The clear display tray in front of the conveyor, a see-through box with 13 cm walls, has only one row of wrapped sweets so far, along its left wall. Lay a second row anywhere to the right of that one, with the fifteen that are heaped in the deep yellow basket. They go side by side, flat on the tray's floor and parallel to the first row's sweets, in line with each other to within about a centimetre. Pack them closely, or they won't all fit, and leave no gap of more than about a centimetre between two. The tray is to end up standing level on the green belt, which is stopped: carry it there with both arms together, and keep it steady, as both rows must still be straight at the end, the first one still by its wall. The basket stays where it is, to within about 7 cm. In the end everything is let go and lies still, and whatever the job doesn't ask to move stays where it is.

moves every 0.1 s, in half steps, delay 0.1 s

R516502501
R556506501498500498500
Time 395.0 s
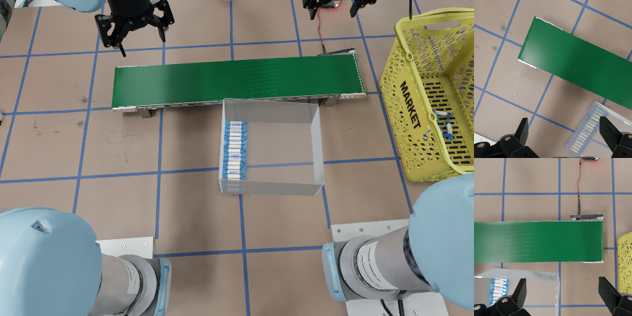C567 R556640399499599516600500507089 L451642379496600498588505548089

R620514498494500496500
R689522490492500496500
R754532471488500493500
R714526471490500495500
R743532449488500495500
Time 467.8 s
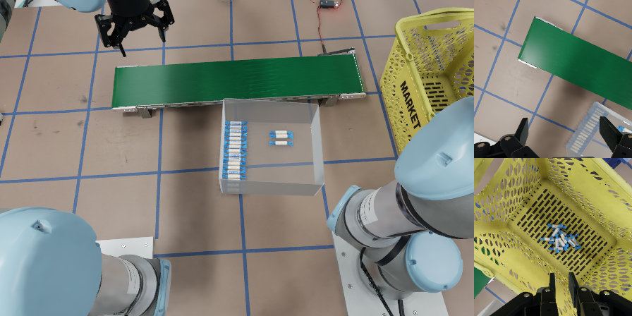C567 R644650376500600501572500430021 L451642379496600498588505548089

R511530511498470500500
R515536513498462500500
R517542513498456500500
R519548515500448500500
R521554515500442500500
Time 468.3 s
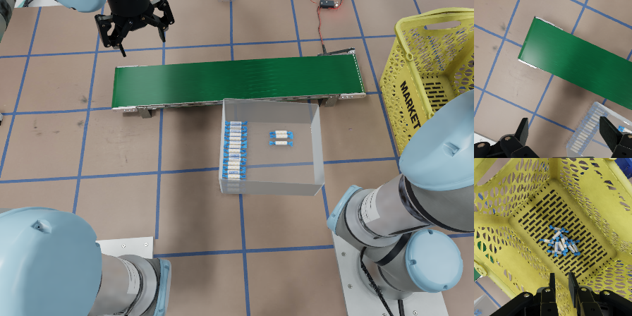C567 R646654377500600500582500443021 L451642379496600498588505548089

R523558517500436500500
R523564519500432500500
R525568519498428500500
R525572519498424500500
R525574517498420500500
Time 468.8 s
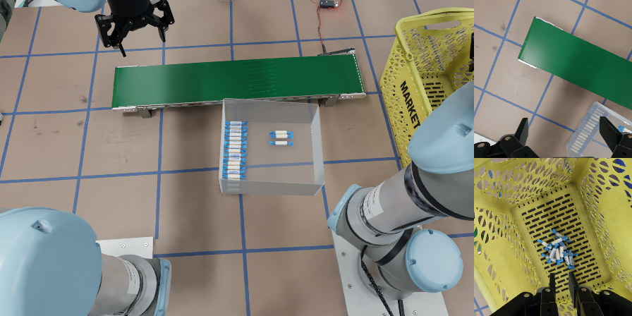C567 R649663380500600500596500474021 L451642379496600498588505548089

R525578517498418498500
R523580515500414498500
R523582515500412498500
R523582513500412498500
R521584513498410500500
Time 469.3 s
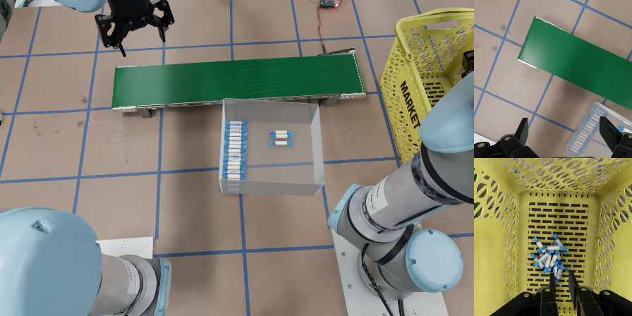C567 R653674383501600500599499517021 L451642379496600498588505548089

R519584511498410500500
R518584509498410500500
R516584507498410498500
R514582507498410498500
R514582505498412498500
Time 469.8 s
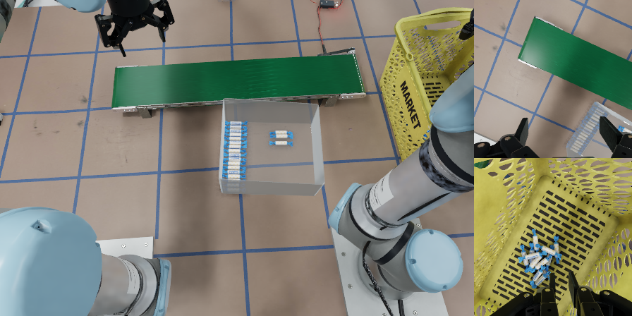C567 R656686385502600500580499560021 L451642379496600498588505548089

R512580503498412498500
R510576501498416500500
R508574498498418500500
R506570498498422500500
R504566498498424500500
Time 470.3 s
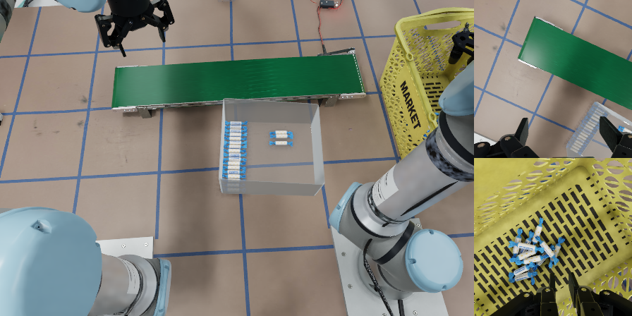C567 R658698385503600500545499589021 L451642379496600498588505548089

R504562498498430498500
R502558496498434498500
R502554496498440498500
R500550494498444500500
R500544494498450500500
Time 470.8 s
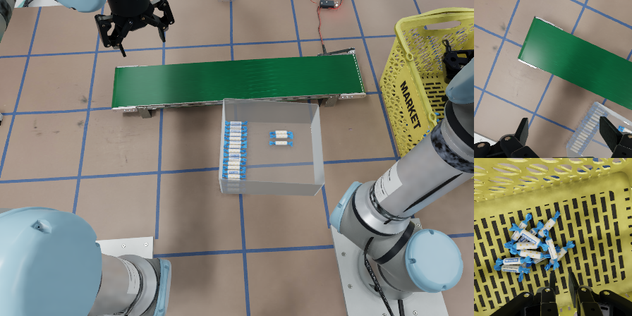C567 R658707385504600500510500599021 L451642379496600498588505548089

R500538494498458500500
R498532496500464500500
R498524496500472500500
R498518496500480500500
R498512498500488500500
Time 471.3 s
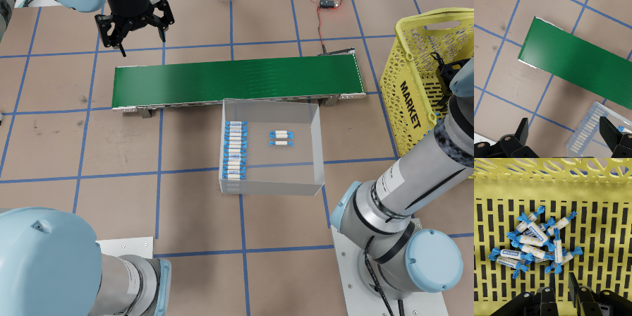C567 R659712384504600500489500599021 L451642379496600498588505548089

R498508498500494500500
R498504500
hold
hold
hold
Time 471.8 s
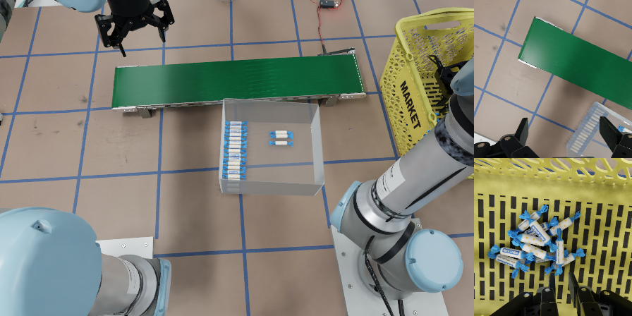C567 R659713384504600500485500599021 L451642379496600498588505548089

R498512500500500504505
R498520500500500506505
R500520500500500506505
R500524500500500504505
R502524500
R502526500
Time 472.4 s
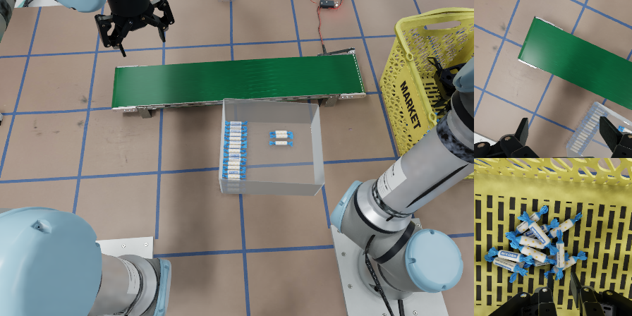C567 R658716384502600500485500599026 L451642379496600498588505548089

R502526500
R502522500
R502520500
R500518500
R500514500
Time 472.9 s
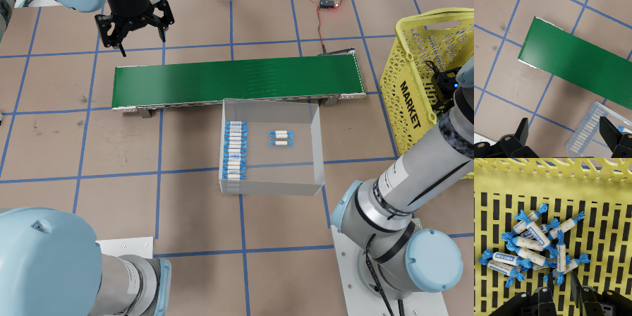C567 R658720384501600500484500599026 L451642379496600498588505548089

R500510500
R500506500
R500502500500500500474
R500500500500500500474
R500498500500500500474
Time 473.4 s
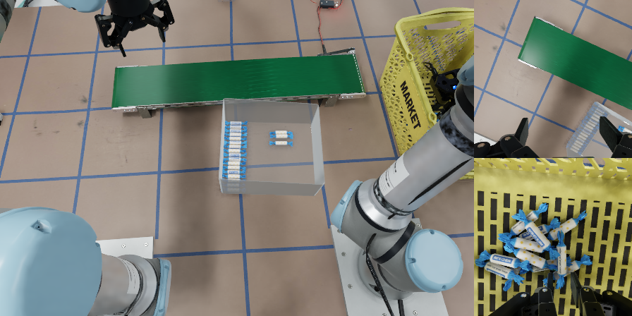C567 R658721384501600500484500599026 L451642379496600498588505548089

hold
R500486500500500500485
R500474500500500500490
R500462500500500500490
R502462502500500500490
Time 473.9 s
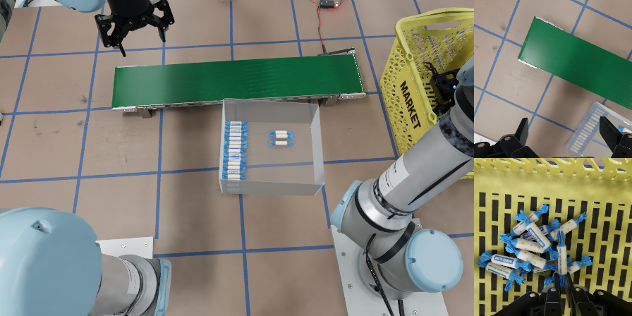C567 R658720384501600500484500599010 L451642379496600498588505548089

R502470502
R502480502
R502488502
R502492500
R502496500
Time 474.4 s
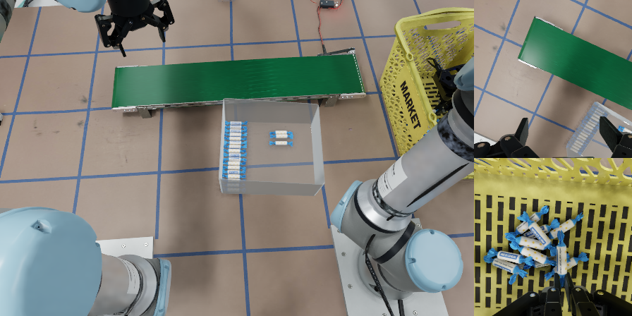C567 R658717384501600500484501599010 L451642379496600498588505548089

hold
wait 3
R500492502
R500464506
R498422508
R491372510
